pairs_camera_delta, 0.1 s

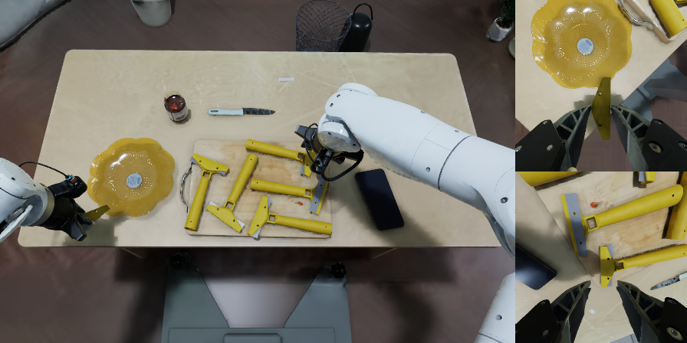R 153 -49 838, -3 19 98, -90 -42 5, 39. L -382 103 773, 10 26 96, 71 65 -25, 29. Camera 851, 2 -38 -93

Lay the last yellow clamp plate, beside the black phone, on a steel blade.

R: position x=+11 y=+2 z=-5 rotation rx=-0.5 ry=+0.4 rz=-0.1 grip=-1 | L: position x=+29 y=-7 z=-4 rotation rx=+0.1 ry=-0.8 rz=-0.8 grip=-4
